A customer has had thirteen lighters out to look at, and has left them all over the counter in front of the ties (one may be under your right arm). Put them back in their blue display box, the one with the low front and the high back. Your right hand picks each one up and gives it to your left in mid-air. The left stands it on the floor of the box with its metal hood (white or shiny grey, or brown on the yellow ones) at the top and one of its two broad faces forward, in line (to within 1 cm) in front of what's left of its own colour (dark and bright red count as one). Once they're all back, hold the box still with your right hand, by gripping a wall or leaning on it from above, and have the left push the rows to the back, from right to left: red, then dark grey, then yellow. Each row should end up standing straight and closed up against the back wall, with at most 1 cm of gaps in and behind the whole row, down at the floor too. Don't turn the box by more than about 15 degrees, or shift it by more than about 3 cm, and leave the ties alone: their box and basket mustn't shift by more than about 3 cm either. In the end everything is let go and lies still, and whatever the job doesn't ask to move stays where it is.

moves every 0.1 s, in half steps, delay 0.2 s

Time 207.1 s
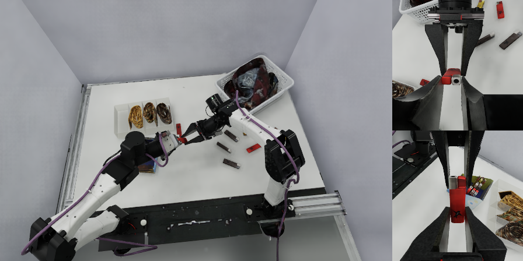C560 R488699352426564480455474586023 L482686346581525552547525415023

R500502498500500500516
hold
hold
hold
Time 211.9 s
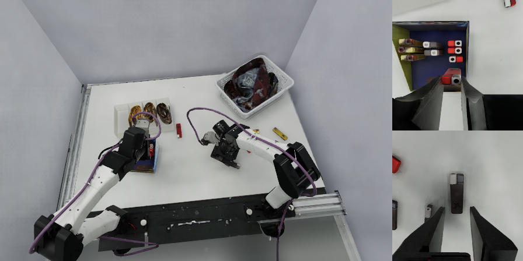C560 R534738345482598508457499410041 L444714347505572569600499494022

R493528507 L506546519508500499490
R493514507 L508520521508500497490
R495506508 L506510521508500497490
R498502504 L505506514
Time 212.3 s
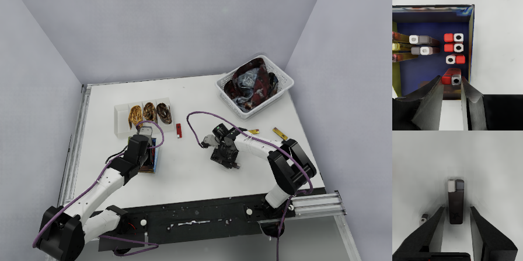C560 R534743345482598508457499410041 L444724347505572570600499494022

L503506508
L502506504
L500508502
L500508502
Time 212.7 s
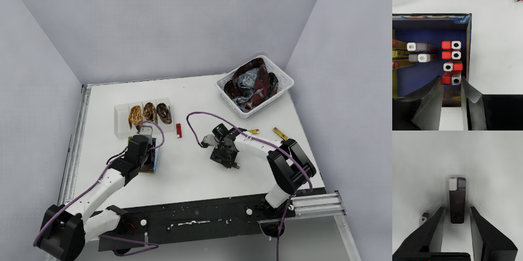C560 R533743345481598509457500410041 L444724349506569572600497494022

L500510500
L500508500
L498504500
L500502500
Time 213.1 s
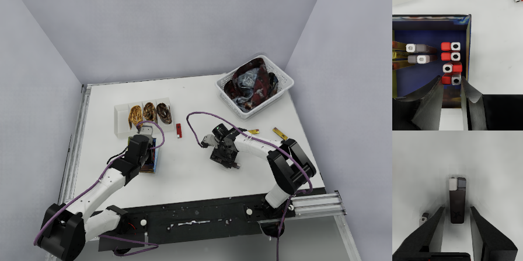C560 R533743345481598509457500410041 L445724349506570571600498494022

hold
hold
R500502500500502500471 L498504500498500502514
R500502500500502500471 L498510498496500504508
R500500500500502500479 L498508498496500502506
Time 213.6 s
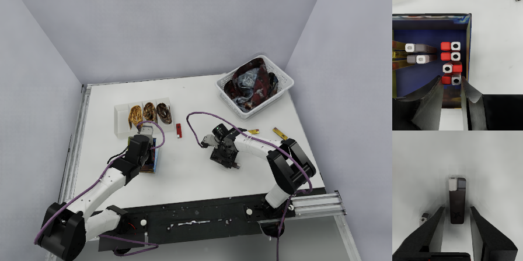C560 R534743346481598509457500410033 L445725349506570571600498494023

R500500498498502500490 L500504500
R500502498498502500490
R500500498498500500490
R498482498 L500482502506500499500
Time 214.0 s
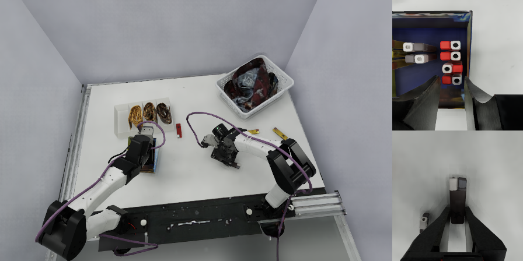C560 R534743346481598509457500410023 L444726349506571570600498494030

R498464500 L502464504512500495500
R492430497496508504490 L502438504521500492500
R484396499495516508490 L502418504529500488500
R462386501493536517490 L502430502525500490500
R448394494488552525490 L500452500517500493500
R433418484473572532490 L500480500506500499500
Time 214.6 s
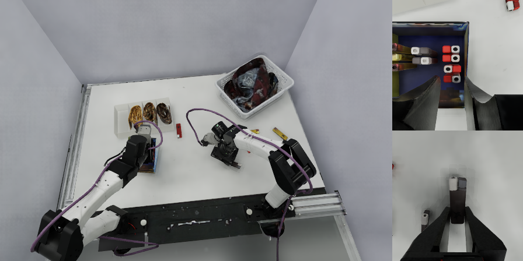C560 R532735346481598507452497413023 L445717349509562578600494493030

R422438477461586537490 L500492500
R403438484450600542490 L502492500502502500500
R390436491442612545490 L504492500
R381426502430618544490 L524476500506520500500
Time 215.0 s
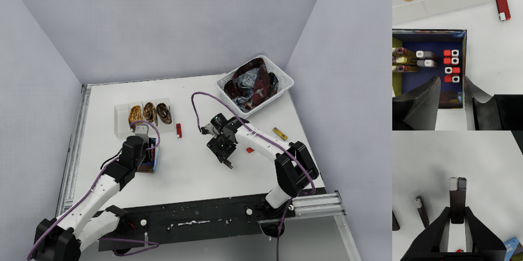C560 R523727344470595504426479436023 L445715349510560579600493493030

R375414510424620546490 L546460500510538501500
R372402523418618543490 L581430495522566502536
R377394530412614543490 L607400493532586501536
R389390537408606539490 L630364485548604500526
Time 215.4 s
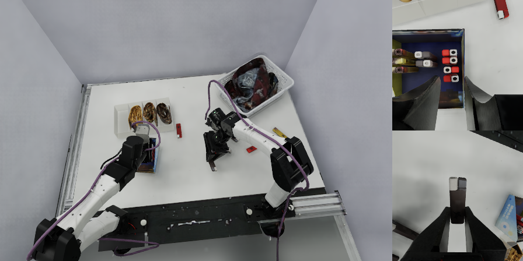C560 R509721343454589494411454496023 L447715349516560578599495484040

R398388542409598535490 L640342478558614499500
R414392543413584531490 L632338463566614500500
R426396542419572527490 L622342452570610502500
R443410537432556524490 L604370455564592501500
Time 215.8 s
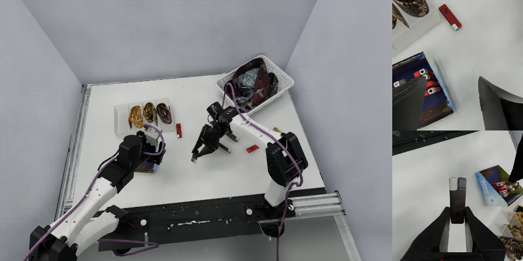C560 R496712346439578485430456557023 L462700347551546572581502441066

R455420534444544521490 L592392461556578501500
R468434525464528519490 L578432484540554497500
R476444520479516516490 L566460504528534496500
R485452517491508513490 L555476513518522496500
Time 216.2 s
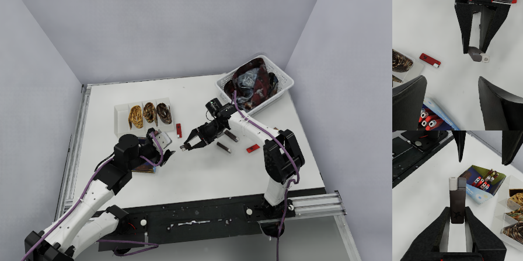C560 R490706350431569480450474583023 L474688343575532558555519418066

R487456515499504512490 L543478512514514495500
R491460513501502512490 L530476506512510495500
R491462511503500512490 L520464500515510493500
R493466511505500510490 L516466497512508495500
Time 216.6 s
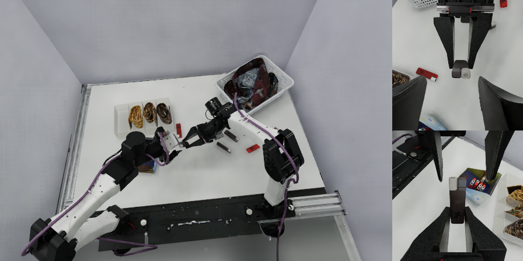C560 R489704350429567479454478586023 L480690346578531554550521416066

R495476508503498508490 L512472497510508497500
R498486502 L512474495508508497500
R500494498 L510476495508508497500
L510476495508506497500
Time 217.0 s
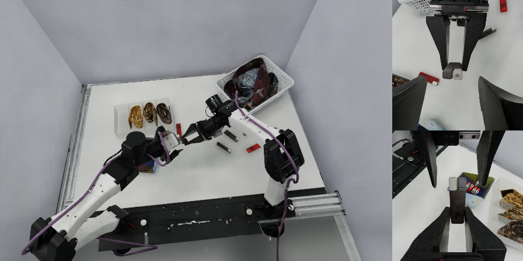C560 R488700352426564480455475586023 L480689346579529554549523416066

L510478495506506497500
L506480497504504496500
L504484498
L500488500
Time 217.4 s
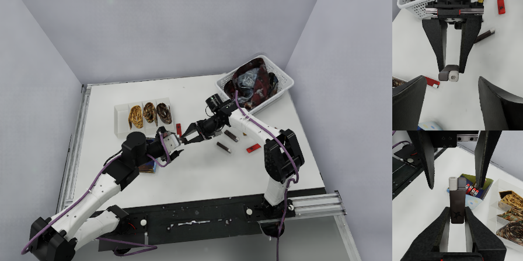C560 R488699352425563480455475586023 L481688345581527553547524415066

L498494500
hold
hold
hold
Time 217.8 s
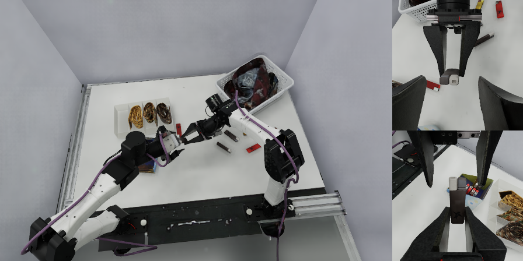C560 R488699352425563480455475586023 L482686345581526552547525415066

hold
hold
hold
hold
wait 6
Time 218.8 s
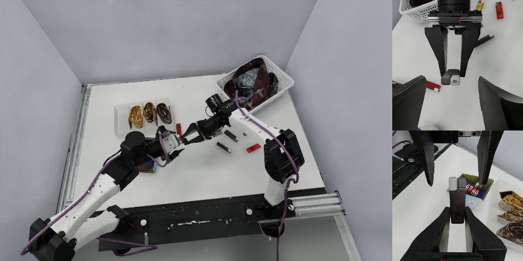C560 R488700352426564479455475586023 L482686345581525552547525415066

L500504500500500502460
L500504500500500502460
L500504500500500502460
L498504502498498500485
L500504500498500500489
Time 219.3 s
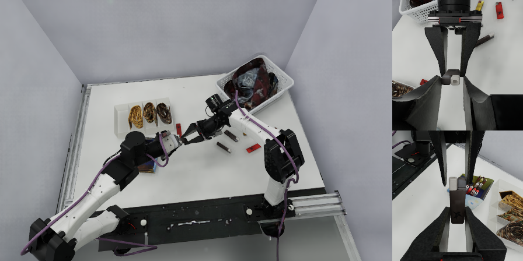C560 R488700352426564479454475585023 L482686345581525552547525415024

L500504500498500500490
L500502500500500500491
L500502500500500500491
R500500502500502500519
R500500502500502500519
